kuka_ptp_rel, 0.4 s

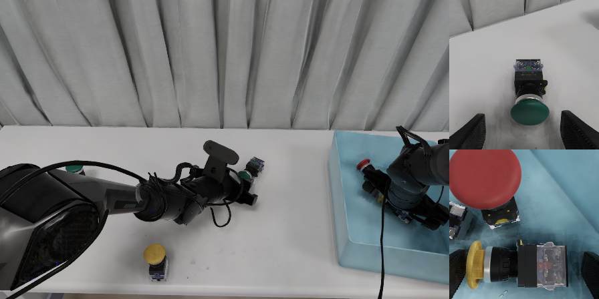R joints -3 119 -65 -46 29 82, 421 -401 26, 33 -38 -87, -75 -66 0, 100. L joints -35 137 -83 2 -19 -4, 496 -47 37, 72 -50 -48, -57 -82 0, 62. Camera 4 -11 556, 75 -1 -66, -1 -100 1

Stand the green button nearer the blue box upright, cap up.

R: PTP_REL {A1 0.10, A2 -0.36, A3 -0.24, A4 0.88, A5 0.47, A6 -0.93}
R: GRIP(100.6)
L: PTP_REL {A1 -0.13, A2 0.37, A3 -0.74, A4 -0.73, A5 0.79, A6 0.66}
L: GRIP(62.5)
